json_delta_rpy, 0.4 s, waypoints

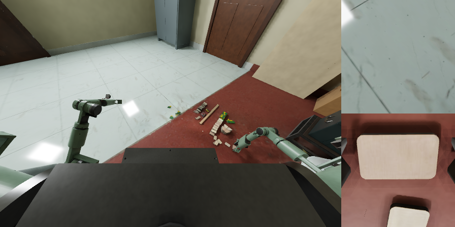R 407 -625 13, 0 0 -100, -85 53 1, 59. L 675 456 367, 74 1 -67, -2 -100 -3, 75. Base. Camera 104 2 941, 61 0 -79, 0 -100 1

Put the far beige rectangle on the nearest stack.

{"right": {"position": {"x": 0.3, "y": 0.0, "z": 0.0}, "rotation": {"roll": 0.0, "pitch": 0.0, "yaw": 0.1}, "grip": 0.53}, "left": {"position": {"x": 0.0, "y": 0.2, "z": 0.0}}}
